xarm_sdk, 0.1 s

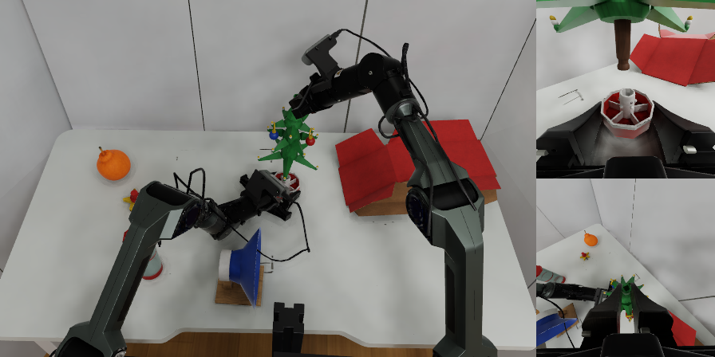R 512 -39 292, 40 60 -69, 80 -60 -6, 13. L 495 -19 17, 68 -69 -25, -71 -70 -1, 75. Camera -235 9 980, 62 1 -79, 2 -100 0
right.set_servo_cartesian([512.3, -39.3, 291.6, -174.8, -46.2, 49.2])
right.set_gripper_position(113)
left.set_servo_cartesian([495.5, -18.9, 17.1, -176.8, -75.4, -48.5])
left.set_gripper_position(637)

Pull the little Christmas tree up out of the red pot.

right.set_servo_cartesian([506.6, -46.0, 289.6, -175.5, -45.9, 49.8])
right.set_gripper_position(0)
left.set_servo_cartesian([522.9, 4.1, 27.1, -177.8, -76.7, -47.0])
left.set_gripper_position(288)
